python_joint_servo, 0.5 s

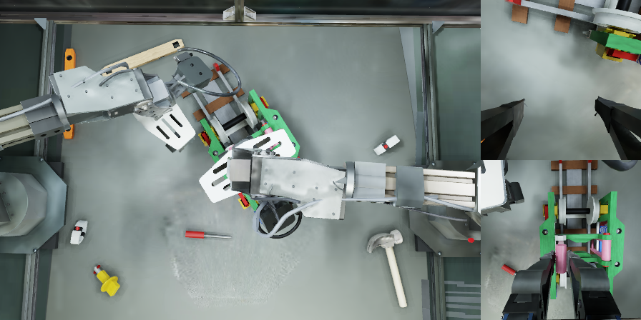R joints -5 15 -9 -13 74 -123, 89 2 176, 22 13 -97, 52 -86 0, 14. L joints 26 5 15 0 70 -20, 151 142 121, 1 0 -100, -72 -70 0, 66. Camera -4 0 845, 13 -1 -99, 1 -100 1
right.servo_j([-0.091, 0.270, -0.159, -0.220, 1.298, -2.140])
right.gripper.move(0.014)
left.servo_j([0.448, 0.084, 0.266, -0.002, 1.214, -0.347])
left.gripper.move(0.066)

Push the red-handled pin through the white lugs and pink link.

right.servo_j([-0.091, 0.292, -0.089, -0.228, 1.213, -2.116])
right.gripper.move(0.000)
left.gripper.move(0.067)
